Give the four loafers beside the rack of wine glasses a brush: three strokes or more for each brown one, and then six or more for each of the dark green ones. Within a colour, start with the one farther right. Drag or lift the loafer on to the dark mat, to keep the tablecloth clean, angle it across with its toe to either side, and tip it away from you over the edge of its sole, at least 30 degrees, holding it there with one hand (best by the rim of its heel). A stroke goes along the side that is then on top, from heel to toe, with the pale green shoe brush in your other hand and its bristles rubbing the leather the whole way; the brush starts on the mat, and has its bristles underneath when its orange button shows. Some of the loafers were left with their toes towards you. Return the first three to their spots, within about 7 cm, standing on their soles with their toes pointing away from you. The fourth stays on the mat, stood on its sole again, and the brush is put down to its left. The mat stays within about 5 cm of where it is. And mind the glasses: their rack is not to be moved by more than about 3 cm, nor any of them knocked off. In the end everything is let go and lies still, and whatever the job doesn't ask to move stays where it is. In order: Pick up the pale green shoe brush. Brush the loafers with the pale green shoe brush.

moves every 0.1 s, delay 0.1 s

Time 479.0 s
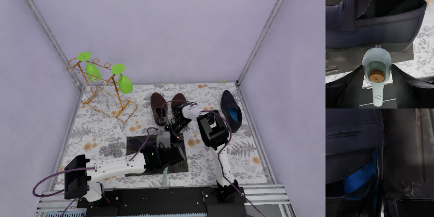C555 R504734346429551451515578560009 L506710324514576563599487493042

R505504496500499495492 L527499505510493497490
R505504496500499495492 L520498505509493498490
R505504497500498495492 L520496506509493499490
R505504496500499495492 L516497505508494499490
R505504496500499495492 L512499504508495500490
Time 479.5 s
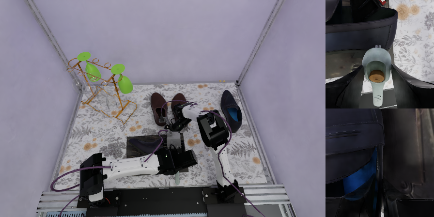C555 R504734346429551451515578560009 L517710325516571569598483495042

R505504497500499495492 L506500503507495502490
R505504496500498495492 L505499504507495502490
R505504497500499495492 L505499503506496502490
R505503496500499495492 L502500502506496502490
R505504496500499495492 L501501502506496503490
